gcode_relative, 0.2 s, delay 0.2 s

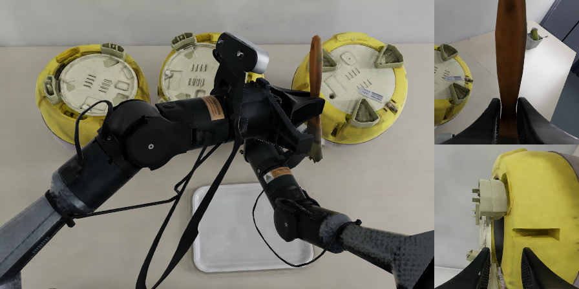R 361 -35 215, 91 38 -16, -5 -30 -95, 27. L 261 -109 442, 36 -87 -32, -77 -48 43, 14. Camera -3 -11 863, 44 4 -90, 2 -100 -4

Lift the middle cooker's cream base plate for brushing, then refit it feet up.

T1 G91 G1 X-1.5 Y10.6 Z2.5 A1.0 B-1.0 C0.9 S26.4
T2 G91 G1 X-8.7 Y-5.9 Z12.8 A-0.6 B-5.9 C-2.7 S0.0
